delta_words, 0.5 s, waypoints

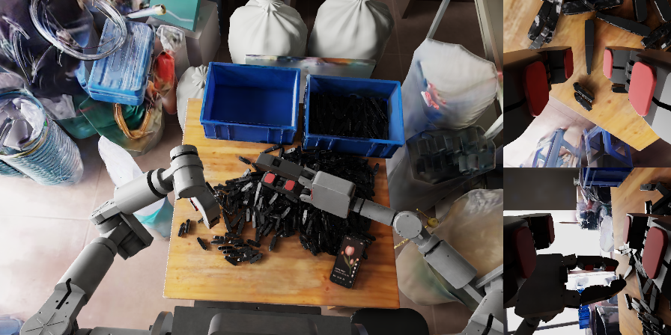R 41 1130 496, -88 17 44, 15 99 -8, 106. L -159 1249 389, 0 100 -1, 55 0 -84, 55. Camera 1291, 0 91 41, 100 0 0

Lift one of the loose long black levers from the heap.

R left 2 down 5 near 6 tipaway 0 L down 5 tipaway 0 close 3
